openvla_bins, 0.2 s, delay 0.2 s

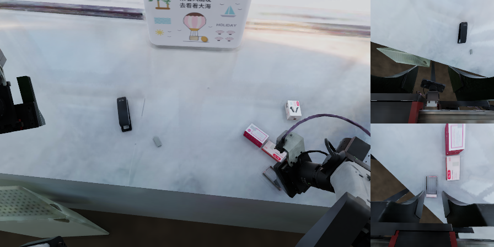R 278 149 745, -41 -3 91, 75 -58 32, 49. L -361 -1 571, -11 -8 99, 98 -18 10, 86. Camera 770, 0 -47 -88

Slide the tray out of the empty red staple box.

128 130 135 130 130 129 145 128 128 128 128 128 128 255
